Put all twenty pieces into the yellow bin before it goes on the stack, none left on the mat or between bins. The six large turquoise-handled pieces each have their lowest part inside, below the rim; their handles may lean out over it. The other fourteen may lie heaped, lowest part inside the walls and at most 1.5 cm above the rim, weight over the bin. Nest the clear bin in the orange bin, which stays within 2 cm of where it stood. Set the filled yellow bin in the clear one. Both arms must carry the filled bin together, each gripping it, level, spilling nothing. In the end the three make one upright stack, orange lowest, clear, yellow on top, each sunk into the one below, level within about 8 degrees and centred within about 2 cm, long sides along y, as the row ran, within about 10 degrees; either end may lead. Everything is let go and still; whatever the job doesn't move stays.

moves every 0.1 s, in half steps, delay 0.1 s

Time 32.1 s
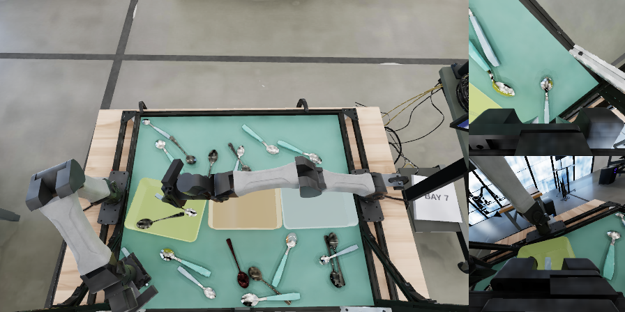C565 R432733316410542514528529592011 L409744263499600502425501434037

R503568494498500490490
R503566494500500492490
R503566494500500492490
R504568496500500492490
R504564496500500489490
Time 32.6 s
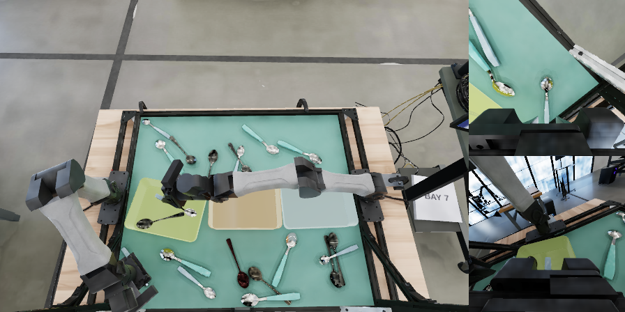C565 R432736316411543514528529592011 L409744263499600502425501434037

R506550497500500492490
R503526497
hold
R500488500
R500490500
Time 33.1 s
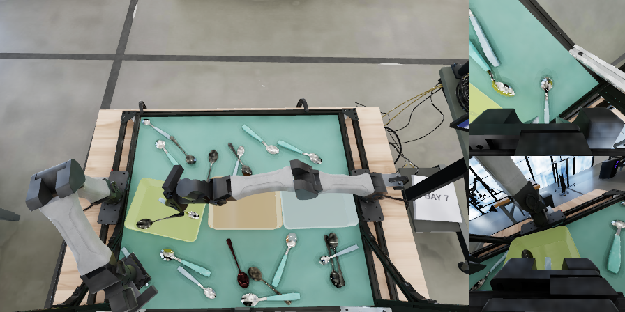C565 R433743315412546513529528592011 L409744263499600502425501434037

R501492501
R501488501
R501488501
R499484501
R499480501
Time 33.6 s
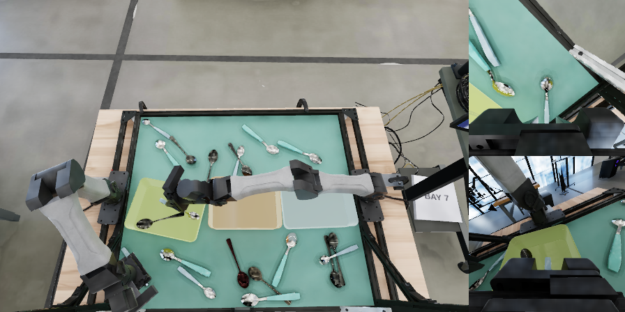C565 R433745315413547514529528592011 L409744263499600502425501434037

R497480500
R497480500
R499480501
R497480500
R497482500
R497484500
R497486500
R499486501
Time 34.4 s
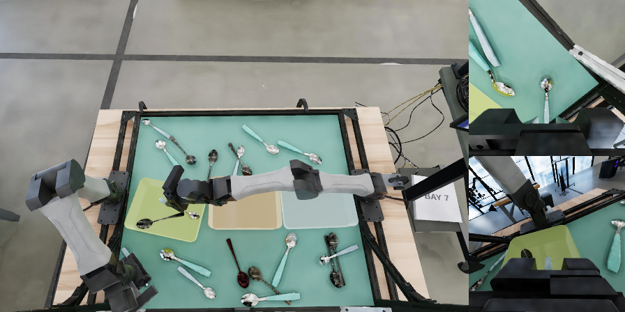C565 R433744315413547514529528592011 L409744263499600502425501434037

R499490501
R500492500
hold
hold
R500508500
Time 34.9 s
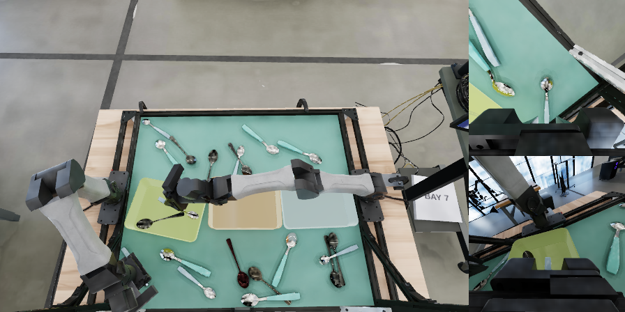C565 R433742315412546514529528592011 L409744263499600502425501434037

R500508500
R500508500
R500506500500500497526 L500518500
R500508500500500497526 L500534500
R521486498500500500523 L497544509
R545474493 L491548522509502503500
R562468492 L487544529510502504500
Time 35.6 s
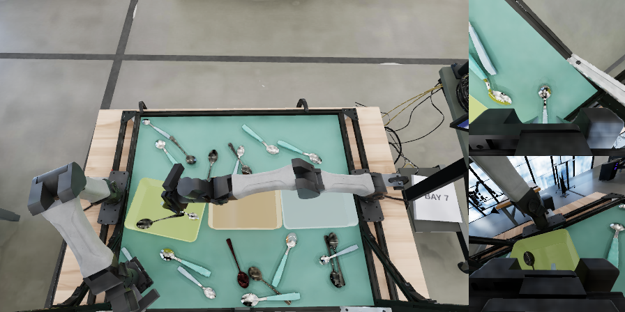C565 R436741315413546514529528592037 L411749260501600498425500434037

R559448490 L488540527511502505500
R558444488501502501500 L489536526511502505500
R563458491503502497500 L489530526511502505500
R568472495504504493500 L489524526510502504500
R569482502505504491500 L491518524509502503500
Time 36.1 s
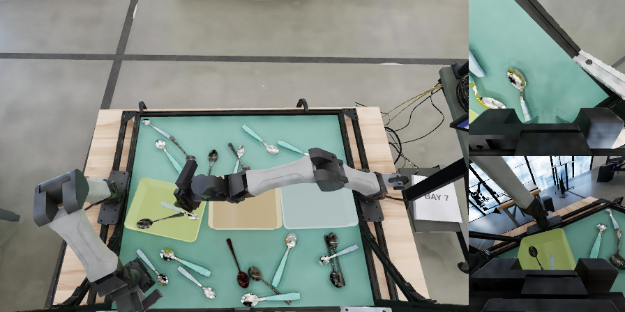C565 R448729314412546515529527592037 L410754261499600501425500434037

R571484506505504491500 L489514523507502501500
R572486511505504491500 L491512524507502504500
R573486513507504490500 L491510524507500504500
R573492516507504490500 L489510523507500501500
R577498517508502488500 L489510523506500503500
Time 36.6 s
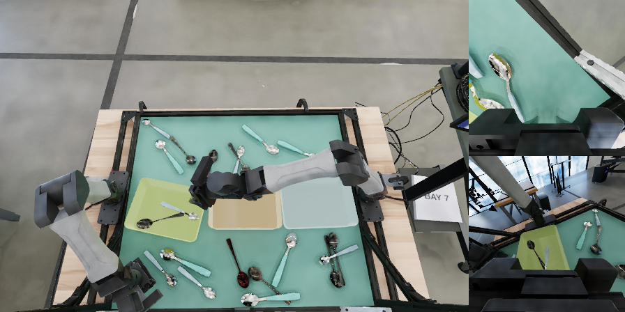C565 R460724315414549518533524592037 L410754261499600502425501434037

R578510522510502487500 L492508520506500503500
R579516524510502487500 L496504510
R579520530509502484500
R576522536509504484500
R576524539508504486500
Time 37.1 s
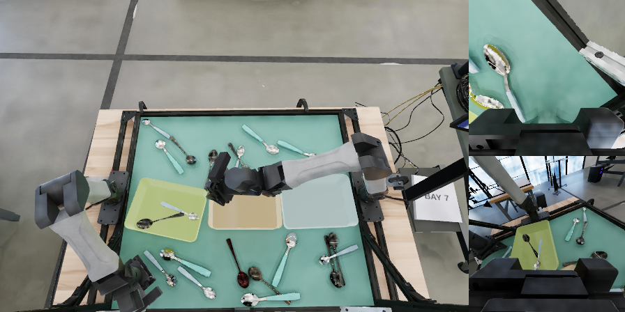C565 R475721318418553521535518592037 L409755263498600504425501434037

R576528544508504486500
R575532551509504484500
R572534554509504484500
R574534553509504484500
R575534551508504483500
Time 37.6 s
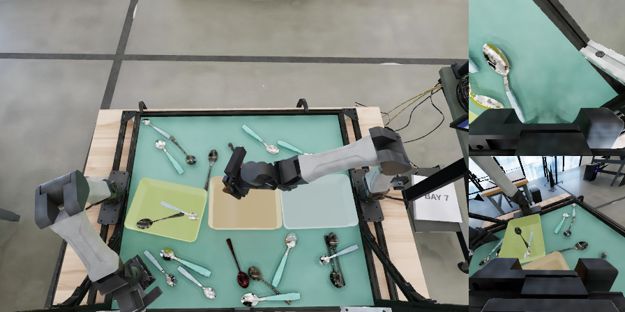C565 R489723326421556525538513592037 L409755263498600504425501434037

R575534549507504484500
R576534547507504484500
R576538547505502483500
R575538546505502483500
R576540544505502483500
